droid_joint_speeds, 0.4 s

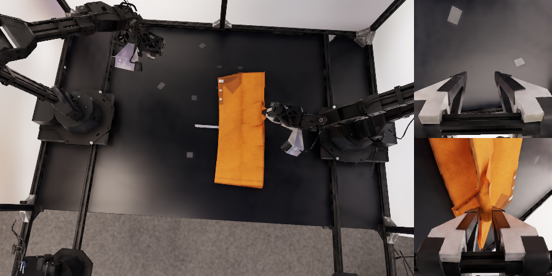R joints 9 -15 68 -96 24 13, 41 -169 78, 31 63 -71, -1 75 66, 12. L joints 42 -8 36 4 59 139, 207 250 120, 9 0 -100, 16 99 1, 35. Camera -283 21 928, 26 1 -97, 6 -100 1

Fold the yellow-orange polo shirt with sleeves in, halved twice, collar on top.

[0.04, 0.07, 0.09, -0.27, 0.06, 0.34, 1.00, 0.00, 0.00, 0.00, 0.00, 0.00, 0.00, 0.40]
